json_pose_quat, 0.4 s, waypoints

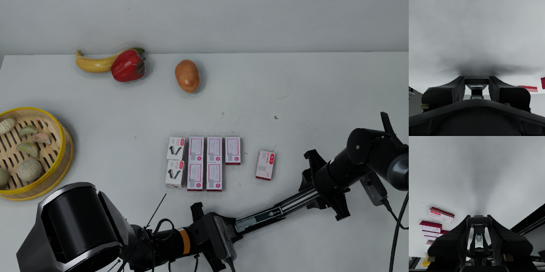R 225 -190 63, -9 26 -96, -93 -36 -1, 32. L 160 -28 13, 30 -76 -58, 93 37 0, 33. Camera 3 2 830, 43 4 -90, 3 -100 -3
{"right": {"position": [0.225, -0.190, 0.063], "rotation": [0.081, -0.817, 0.560, 0.112], "gripper": 0.032}, "left": {"position": [0.160, -0.028, 0.013], "rotation": [0.380, 0.498, 0.735, -0.258], "gripper": 0.033}}

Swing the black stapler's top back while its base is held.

{"right": {"position": [0.225, -0.192, 0.061], "rotation": [0.077, -0.818, 0.560, 0.110], "gripper": 0.029}, "left": {"position": [0.162, -0.030, 0.015], "rotation": [0.382, 0.498, 0.735, -0.259], "gripper": 0.027}}
